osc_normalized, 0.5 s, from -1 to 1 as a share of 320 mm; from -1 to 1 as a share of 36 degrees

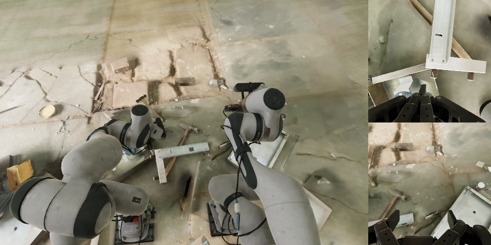R 354 -309 413, 52 0 -86, -3 -100 -2, 89. L 310 157 175, 1 4 -100, -96 -28 -2, 0. Camera -174 -10 1173, 53 -4 -85, -8 -100 0

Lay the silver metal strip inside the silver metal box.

[0.000, 0.000, 0.000, 0.000, 0.000, 0.000, -1.00, -0.087, -0.276, -0.082, 0.231, -0.168, -0.128, 0.38]
